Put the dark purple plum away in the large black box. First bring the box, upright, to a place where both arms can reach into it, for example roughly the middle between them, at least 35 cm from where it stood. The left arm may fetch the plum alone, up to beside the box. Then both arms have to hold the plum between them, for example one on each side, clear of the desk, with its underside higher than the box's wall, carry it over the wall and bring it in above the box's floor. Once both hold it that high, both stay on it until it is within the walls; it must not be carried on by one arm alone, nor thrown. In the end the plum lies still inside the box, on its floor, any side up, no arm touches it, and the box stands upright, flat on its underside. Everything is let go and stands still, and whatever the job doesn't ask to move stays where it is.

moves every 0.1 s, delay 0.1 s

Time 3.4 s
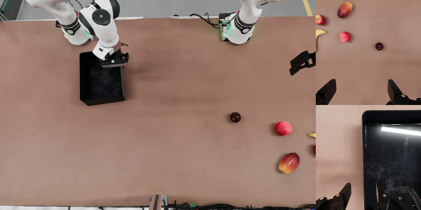C571 R443730385495600500401495485049e377594454 L620641326506600500400506498089e627595441

R499498499
R499498499
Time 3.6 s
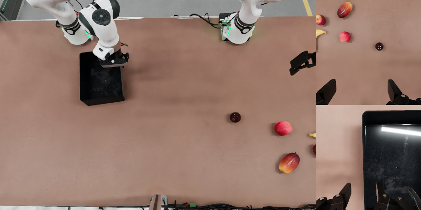C571 R443730385495600499401495485049e377594454 L620641326506600500400506498089e627595441

R499498499
hold
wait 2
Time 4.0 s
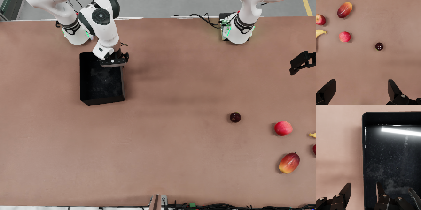C571 R443729385495600499401495485049e377594455 L620641326506600500400506498089e627595441

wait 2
R499507502
R499514502
R499529503
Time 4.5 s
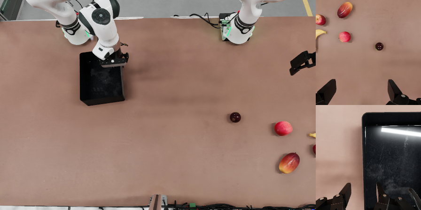C571 R443730385495600499401495485049e377594455 L620641326506600500400506498089e627595441

R500542503
R502551503
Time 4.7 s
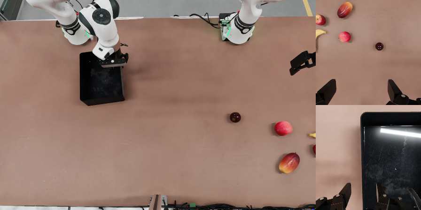C571 R442732385494600497401494485049e378595453 L620641326506600500400506498089e627595441

R503555503503501498500
R505548503504501498500
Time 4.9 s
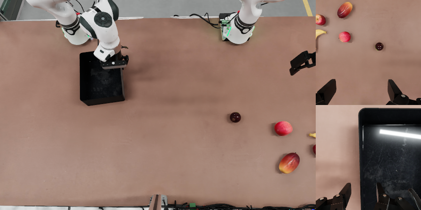C571 R441739385494600496401494485049e379596448 L620641326506600500400506498089e627595441

R505540502503501498500
R504532501503501499500
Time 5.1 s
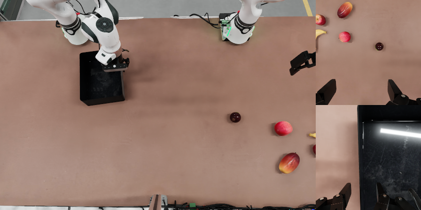C571 R441745385495600498401494485049e381597442 L620641326506600500400506498089e627595441

R504526500
R504519499
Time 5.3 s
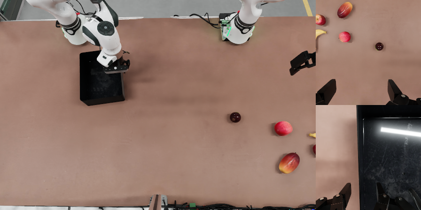C571 R441748386494600498401494485049e381598439 L620641326506600500400506498089e627595441

R505513498
R505510499
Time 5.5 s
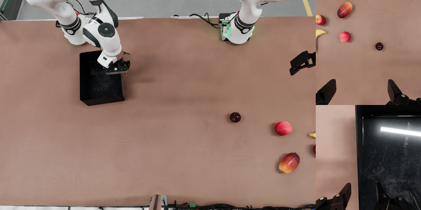C571 R441749386494600499401494485049e382598438 L620641326506600500400506498089e627595441

R505508499
R504508499501500499460
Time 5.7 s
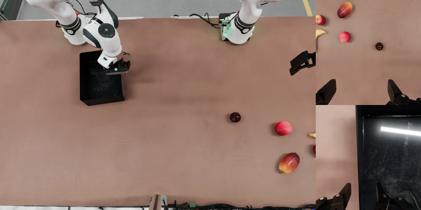C571 R442749386494600499401494485049e382598437 L620641326506600500400506498089e627595441

R504508499501500499460
R504508500501500499460
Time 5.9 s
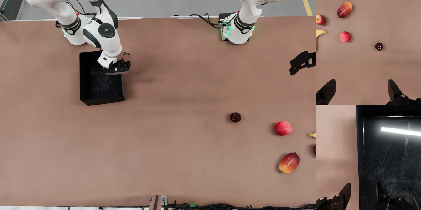C571 R442750385495600499401495485033e382599437 L620641326506600500400506498089e627595441

R503507501501500499466
R503505501501500499483
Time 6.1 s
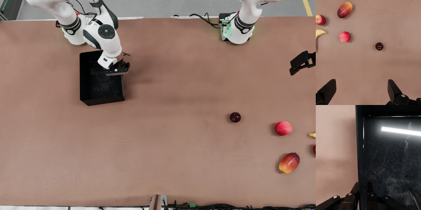C571 R442751385496600499401495485009e382599435 L620641326506600500400506498089e627595441

R501502501500500500490
R500500501500500500495
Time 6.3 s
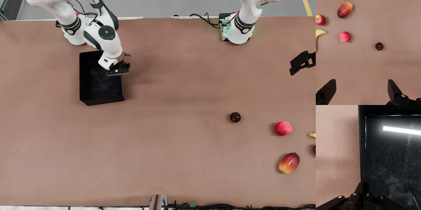C571 R443751385496600500401496485004e383599435 L620641326506600500400506498089e627595441

R500500501500500500495
R500500501500500500495
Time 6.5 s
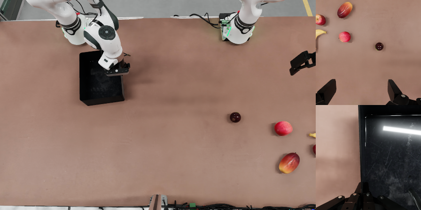C571 R443751385496600499401496485004e383599435 L620641326506600500400506498089e627595441

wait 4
R500495501
R500490501
R500480501
R500471501
R499466501
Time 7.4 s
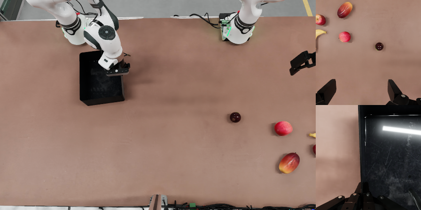C571 R443751385496600500401496486004e382599435 L620641326506600500400506498089e627595441

R498463503
R496468504
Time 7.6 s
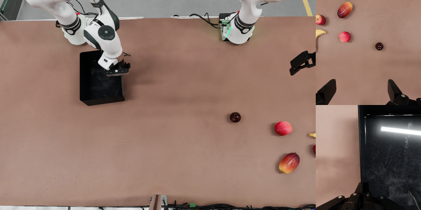C571 R444748384496600500401496487004e382598437 L620641326506600500400506498089e627595441

R495474506
R495481507
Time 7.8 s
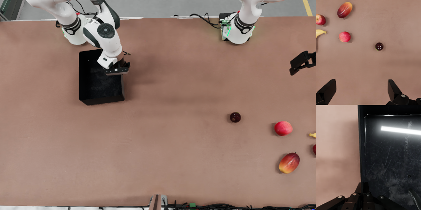C571 R444745384496600500401496487004e381598439 L620641326506600500400506498089e627595441

R495485507
R495487508
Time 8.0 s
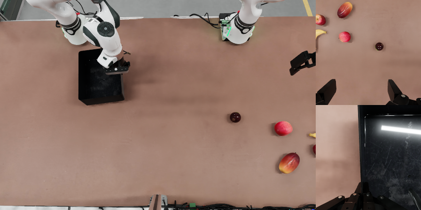C571 R444745384496600499401496487004e381597440 L620641326506600500400506498089e627595441

R495487508
R495487506
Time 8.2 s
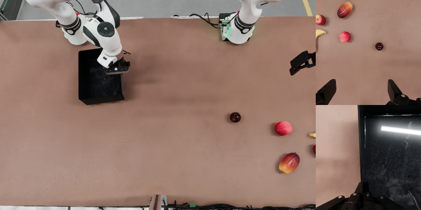C571 R444744385496600501401496486004e381597441 L620641326506600500400506498089e627595441

R495488503
R496491500
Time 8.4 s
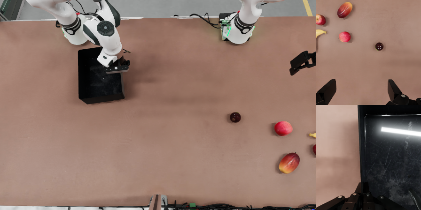C571 R443743386496600501401496485004e381597443 L620641326506600500400506498089e627595441

R497495499
R498499498
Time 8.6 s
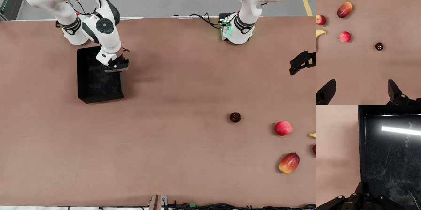C571 R442741386495600499401495485004e380596445 L620641326506600500400506498089e627595441

R500502498
R501503498
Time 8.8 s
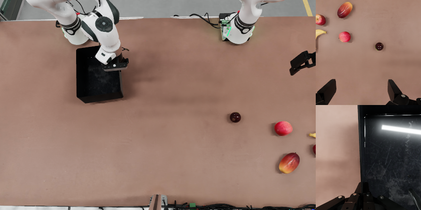C571 R442741386495600499401495485004e380596446 L620641326506600500400506498089e627595441

R502503498
R502503498
R508503494501497500495 L499507500
R514502491501493500495 L498514499500502500500
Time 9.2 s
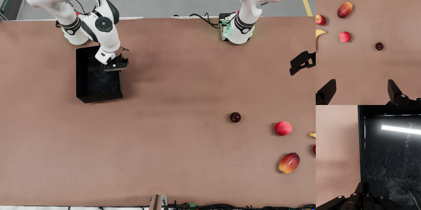C571 R442741386495600499401495485004e380596446 L620641326506600500400506498089e627595441

R525502485501486500495 L495530499500504501500
R533503480501480500495 L493542497499506501500
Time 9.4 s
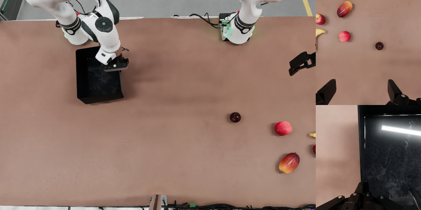C571 R444740385496600499402496480004e380596445 L620644326506600501400506498089e626595441

R538504476500476501495 L490560498499509501500
R540505475501474501495 L488571501500511502500
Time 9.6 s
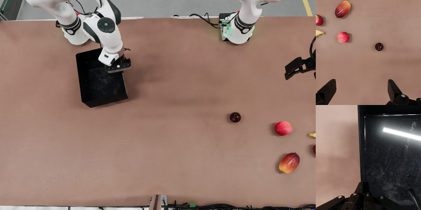C571 R448740382496600498405496469004e381597442 L619652324506600501400506501089e626595441

R540506476501474501495 L486581503500514502500
R539506476501473501495 L485585505500515503500
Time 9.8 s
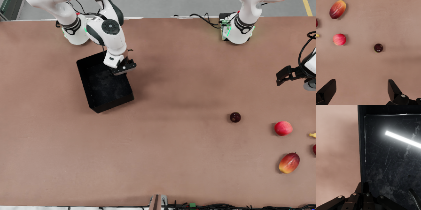C571 R453740379497600498410496457004e383599437 L617664323506600501400506507089e626595441

R538506477500473501495 L484587505499516504500
R537505478500473501495 L484588504499516504500
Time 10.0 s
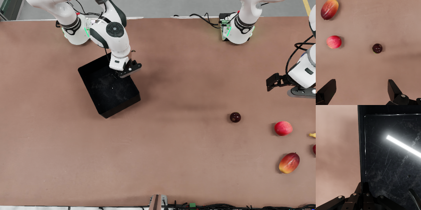C571 R458740376498600498416497445004e384600433 L616677323506600501401505514089e626595441

R536505478500473501495 L484588502499516504500
R536505479499473502495 L483589501500516504500
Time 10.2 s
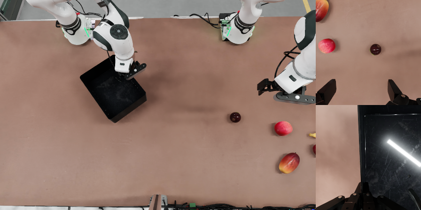C571 R462740374498600498425497434004e385602429 L614690323505600500402505521089e626595440

R537505478499473502495 L483589499500516504500
R537505478499473502495 L484589498500515504500
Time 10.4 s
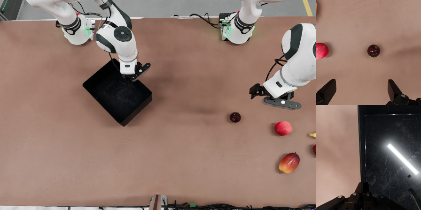C571 R466740371498600497434497425004e387604426 L612704323504600500404504529089e625597436

R538506478499473501495 L486586498500513504500
R538506477499473501495 L488583498500510504500
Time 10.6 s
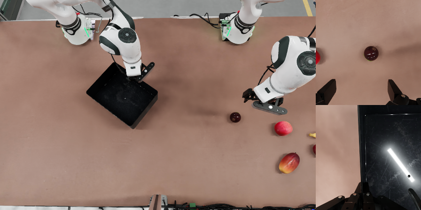C571 R471739368498600497445497416004e388606423 L610718323503600501406503535089e625598431

R538506477499473501495 L491572498500507503500
R538506476499473501495 L493562498499504503500
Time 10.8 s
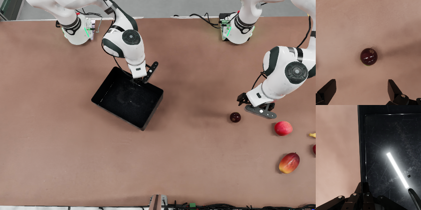C571 R475739366499600497457497410004e390608420 L609730323502600501408502538089e624601425

R540507476499473501495 L494546498499503502500
R541507475499473501495 L495533498499503502500
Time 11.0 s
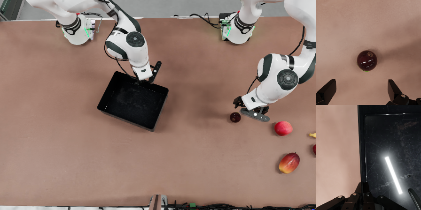C571 R479739363500600497470497405004e391611417 L609739323501600501408501539089e624604420

R544509473498473501495 L497517498499502502500
R546512472498474501495 L498506498
